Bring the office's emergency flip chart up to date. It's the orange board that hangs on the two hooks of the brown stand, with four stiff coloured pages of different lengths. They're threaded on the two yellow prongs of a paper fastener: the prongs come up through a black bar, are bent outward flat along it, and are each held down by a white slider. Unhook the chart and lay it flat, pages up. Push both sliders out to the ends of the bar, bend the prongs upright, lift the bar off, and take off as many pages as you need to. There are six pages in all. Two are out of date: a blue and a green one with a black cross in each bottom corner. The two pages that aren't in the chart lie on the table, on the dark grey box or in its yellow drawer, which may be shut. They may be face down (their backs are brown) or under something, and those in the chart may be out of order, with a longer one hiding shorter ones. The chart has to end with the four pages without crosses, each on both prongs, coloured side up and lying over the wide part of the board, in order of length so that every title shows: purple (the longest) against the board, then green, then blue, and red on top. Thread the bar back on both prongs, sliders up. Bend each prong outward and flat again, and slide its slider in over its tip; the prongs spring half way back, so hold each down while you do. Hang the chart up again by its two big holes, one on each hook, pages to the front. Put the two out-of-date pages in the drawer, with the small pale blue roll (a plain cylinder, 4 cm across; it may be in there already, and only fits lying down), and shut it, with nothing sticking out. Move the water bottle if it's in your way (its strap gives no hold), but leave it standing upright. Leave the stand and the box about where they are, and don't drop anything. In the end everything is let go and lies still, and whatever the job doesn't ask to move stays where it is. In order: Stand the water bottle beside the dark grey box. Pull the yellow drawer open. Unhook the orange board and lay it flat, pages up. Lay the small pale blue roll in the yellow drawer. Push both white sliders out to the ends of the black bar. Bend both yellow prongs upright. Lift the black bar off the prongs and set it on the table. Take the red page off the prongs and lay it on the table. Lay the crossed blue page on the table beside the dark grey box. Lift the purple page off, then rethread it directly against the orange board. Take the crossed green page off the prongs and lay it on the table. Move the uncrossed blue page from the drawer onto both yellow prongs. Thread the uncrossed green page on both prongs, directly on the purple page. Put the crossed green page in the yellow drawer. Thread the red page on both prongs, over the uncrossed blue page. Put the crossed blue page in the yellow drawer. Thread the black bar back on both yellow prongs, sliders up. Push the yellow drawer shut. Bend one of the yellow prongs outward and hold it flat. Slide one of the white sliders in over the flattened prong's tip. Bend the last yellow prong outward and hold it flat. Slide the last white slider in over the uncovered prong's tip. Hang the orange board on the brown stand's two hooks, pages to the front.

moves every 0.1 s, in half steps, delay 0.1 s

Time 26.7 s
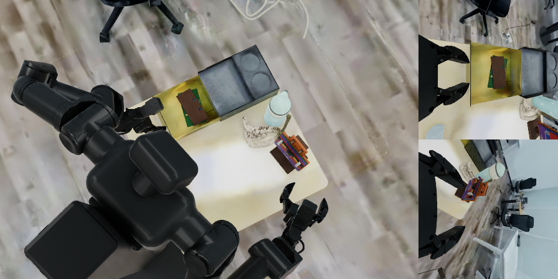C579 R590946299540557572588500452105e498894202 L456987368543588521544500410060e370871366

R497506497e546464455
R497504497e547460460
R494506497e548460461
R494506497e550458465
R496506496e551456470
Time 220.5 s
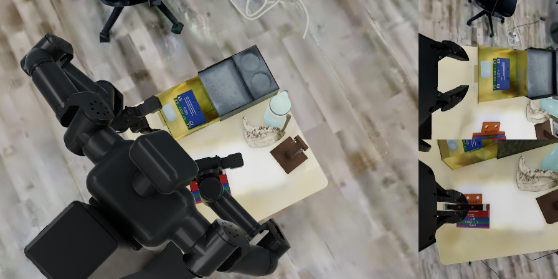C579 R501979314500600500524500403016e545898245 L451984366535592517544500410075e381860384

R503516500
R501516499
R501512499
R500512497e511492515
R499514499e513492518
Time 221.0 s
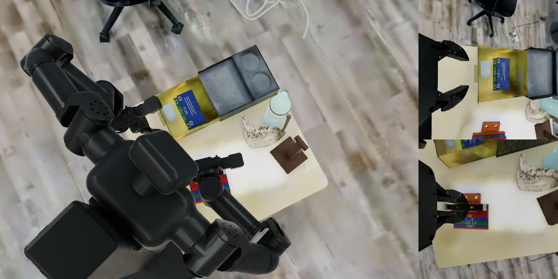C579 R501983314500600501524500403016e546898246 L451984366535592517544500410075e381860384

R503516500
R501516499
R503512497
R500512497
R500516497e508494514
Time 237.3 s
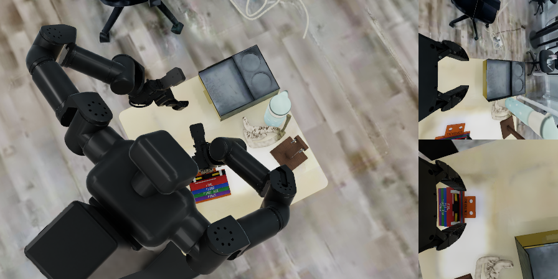C579 R500988323500600500597500524093e552883281 L478965389546586523544500410075e384856387

R500532497
R500524497
R500520497
R500518497
R499518499
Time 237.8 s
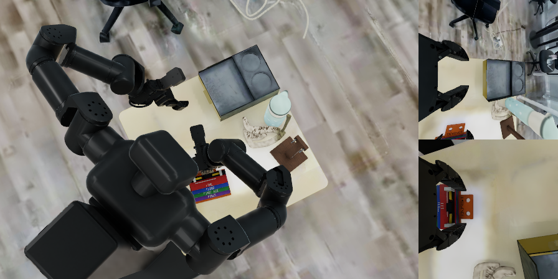C579 R500994323500600500597500524093e550885281 L478965389546586523544500410075e384856387

R499516499e491514490
R500516497e492514488
R497514497
R501508499
hold
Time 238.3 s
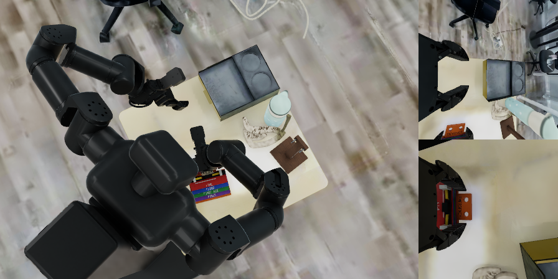C579 R500998322500600500597500524093e548887280 L478965389546586523544500410075e384856387

R500502500501500501493
R500502500501500501493
R502502496500500500494
hold
hold
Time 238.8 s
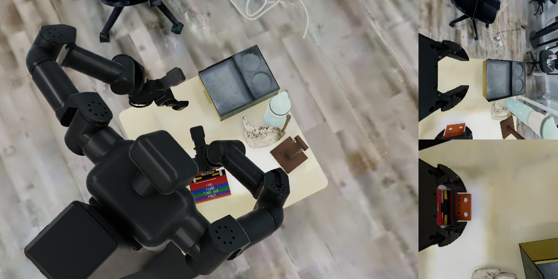C579 R499998323500600501597500524086e548887280 L478965389546586523544500410075e384856387

hold
hold
R501500499500500500481
R500500500500500500481
R500500500500500500485
R500500500500500500487
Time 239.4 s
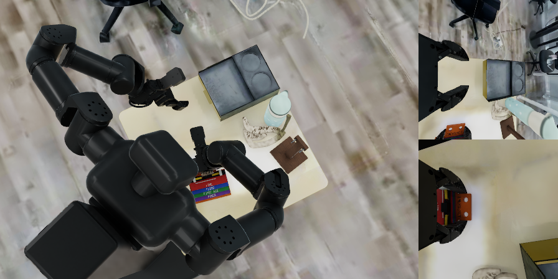C579 R499998322500600501597500524080e548887280 L478965389546586523544500410075e384856387

R500500500500500500487
R500500500500500500487
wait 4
R503478500
R503456500
R515450508510506502490
R528456513518512502490
R542466505521518500490
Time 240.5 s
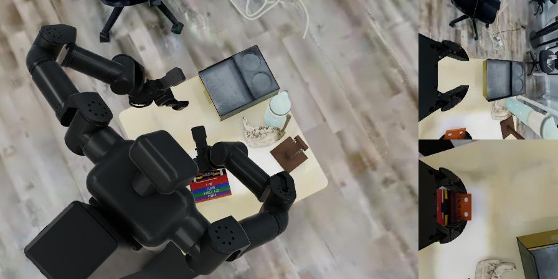C579 R501991322499600504598500521080e553885275 L478965389546586523544500410075e384856387

R542470508525522501490
R544472503527522503490
R544472501525522504490
R545470502528524504490
R548470505530526503490e513490404
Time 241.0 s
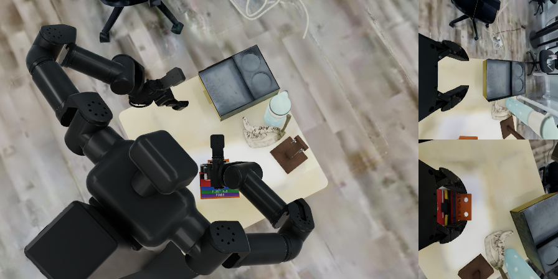C579 R514984324502596528600498501080e563882255 L478965389546586523544500410075e384856387

R544474501525524501490e505492414
R541476500525522501490
R537476502524518500490
R537478499520518498490
R535478503520518498490
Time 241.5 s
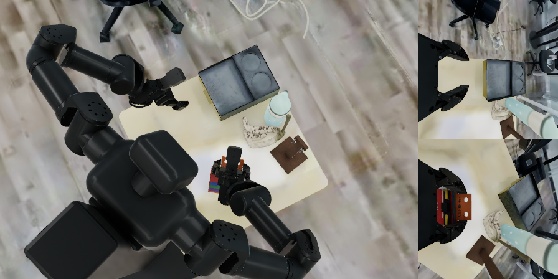C579 R526978325510587548598499481080e564879236 L478965389546586523544500410075e384856387

R537478504521518497490
R541478503522520494490
R542476502523522493490
R542476502523522493490
R544480501520520492490
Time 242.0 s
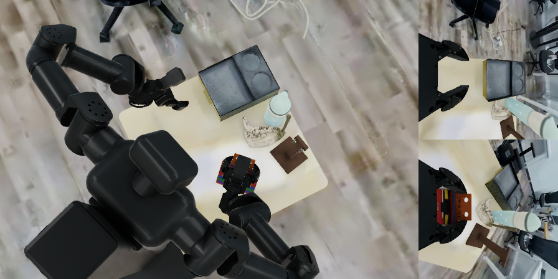C579 R536972326525575562593500464080e562879226 L478965389546586523544500410075e384856387

R541480500519518491490
R541480503517518489490
R541480503517520489490
R542478505520520487490
R546474506522522485490
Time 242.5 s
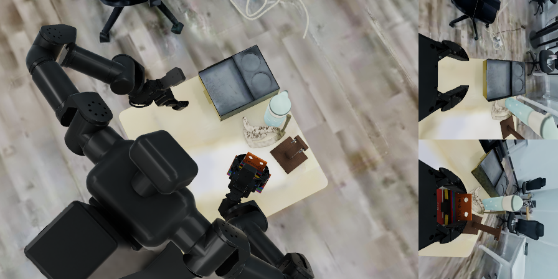C579 R547966326542560568585499448080e558881223 L478965389546586523544500410075e384856387

R549476504521524484490
R551472508522524483490
R548474508522522483490
R529484506515514489490e477522502
R525486504512512492490e480520502
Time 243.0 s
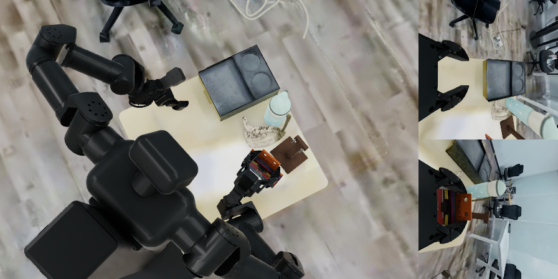C579 R559960327563540567573498432080e553888224 L478965389546586523544500410075e384856387

R531482504513514491490
R532482506512514489490
R518488505507508493490
R513490505507506496490
R515488505509506495490
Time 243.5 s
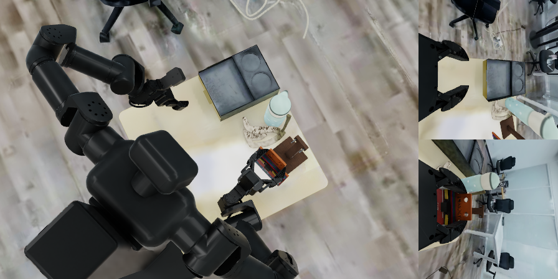C579 R565957327572530563567499425080e549891226 L478965389546586523544500410075e384856387

R517488506507506493490
R515488505506508495490
R515488505507508496490e480514499
R515488505509506495490e479514498
R513492502504506496490
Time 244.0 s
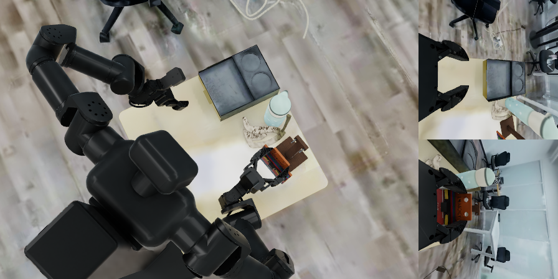C579 R568955327576523561562500422080e547894227 L478965389546586523544500410075e384856387

R507494502
R503494506
R501494504
R501494504
R501494504
R501494504
R501494504
R501496504
hold
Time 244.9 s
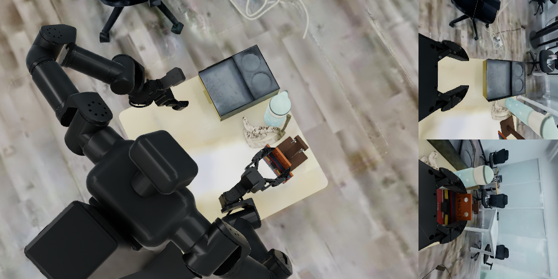C579 R569955327578521559561500421080e545895227 L478965389546586523544500410075e384856387

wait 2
R518498514
R532498523
R534496523
R523498517
R518500514
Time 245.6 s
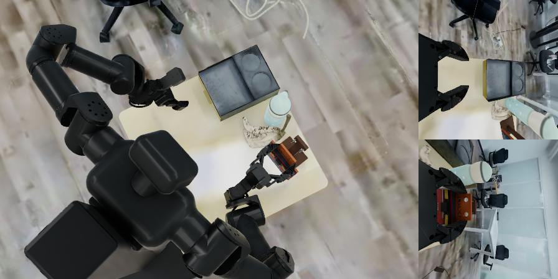C579 R574954331578521559561500420080e546895229 L478965389546586523544500410075e384856387

R516502512
R515502511
R512502510
R512502510
R514502509
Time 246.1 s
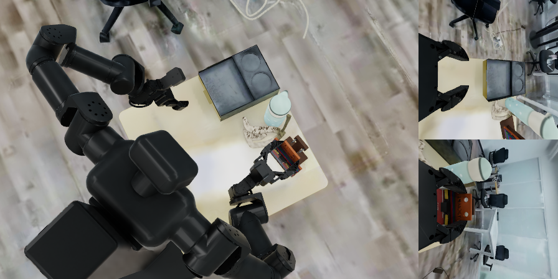C579 R578955333578521559561500420080e547895231 L478965389546586523544500410075e384856387

R514502509
R508500506
R503498503e492504497
Re493504495
hold
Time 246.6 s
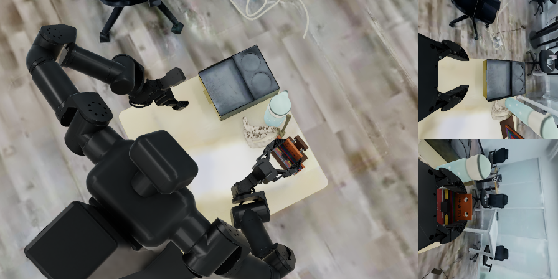C579 R580955335578521559561500420080e546895232 L478965389546586523544500410075e384856387

hold
hold
R504502504503500500490
R510504507
R512504508
R511502506
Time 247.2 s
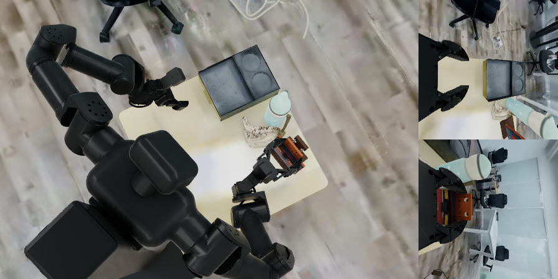C579 R581956336578521559561501420080e546896232 L478965389546586523544500410075e384856387

R512502508
R514504509
R515502511
R514502509
R511500506
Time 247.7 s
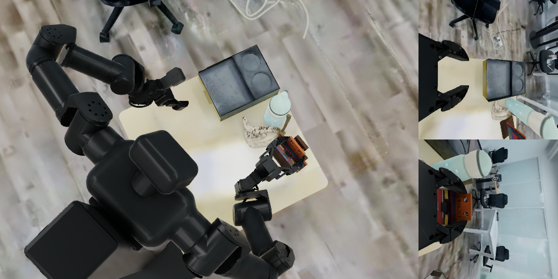C579 R583957338578521560561501421080e545897234 L478965389546586523544500410075e384856387

R508504506
R508508506
R508508503
R506504500
hold
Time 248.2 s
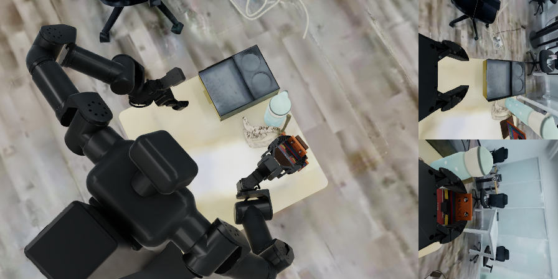C579 R584959339578521559561501420080e545897235 L478965389546586523544500410075e384856387

hold
hold
R501498501500498500515
R501498501500498500515
R503500500500500500512
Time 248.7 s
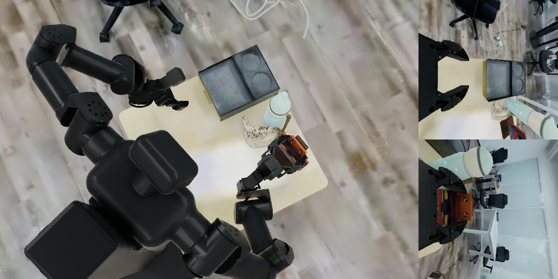C579 R584958339577520560561501421085e545897235 L478965389546586523544500410075e384856387

R502504496497500500505
R502504496
R502504496
R502506493
R502506493
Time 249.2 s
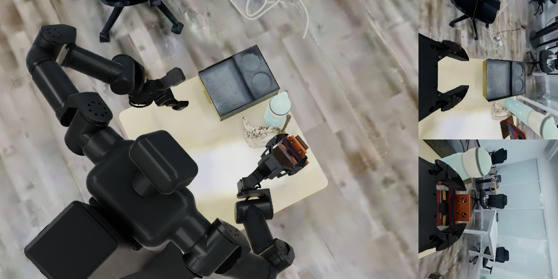C579 R585958340577520560561501421094e545897235 L478965389546586523544500410075e384856387

R478496479
R460490466
R455494465
R474500478
R467482473
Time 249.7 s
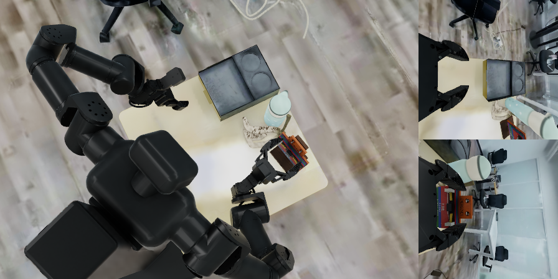C579 R579955335577520560561501421094e546896231 L478965389546586523544500410075e384856387

R452462460
R462478470
R484498488
R499504496
R499504496
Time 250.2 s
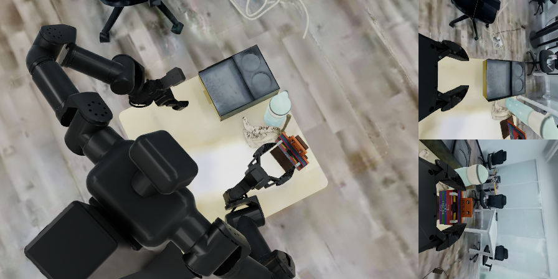C579 R572950330577520560561501421094e547893226 L478965389546586523544500410075e384856387

R499504496
R499504496
R499504496
R500504497
R500504497
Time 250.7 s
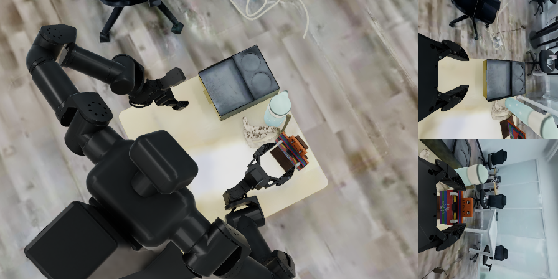C579 R572950330577520560561501421094e547893226 L478965389546586523544500410075e384856387

hold
hold
hold
hold
hold
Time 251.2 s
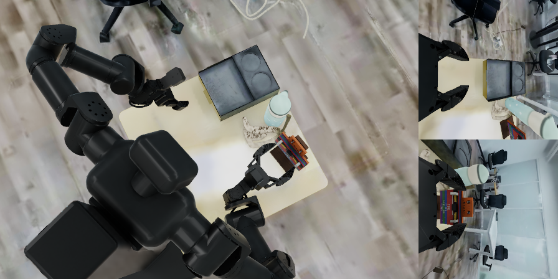C579 R572950329577521560561501421094e547893226 L478965389546586523544500410075e384856387

hold
hold
hold
hold
hold
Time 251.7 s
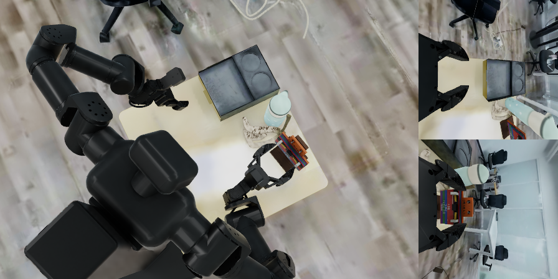C579 R572950329577521560561501421094e547893226 L478965389546586523544500410075e384856387

done
